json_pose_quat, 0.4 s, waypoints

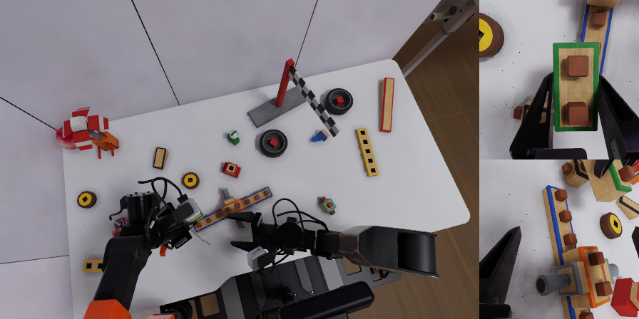R 195 105 79, 35 88 -32, 76 -7 65, 89. L 257 205 86, 18 -48 -86, -94 -33 -2, 31. Camera 177 86 823, 27 -7 -96, -26 -97 0
{"right": {"position": [0.195, 0.105, 0.079], "rotation": [0.124, -0.458, -0.671, -0.570], "gripper": 0.089}, "left": {"position": [0.257, 0.205, 0.086], "rotation": [0.147, 0.785, -0.559, 0.222], "gripper": 0.031}}

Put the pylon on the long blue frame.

{"right": {"gripper": 0.090}, "left": {"position": [0.241, 0.186, 0.074], "rotation": [0.159, 0.750, -0.606, 0.212], "gripper": 0.000}}
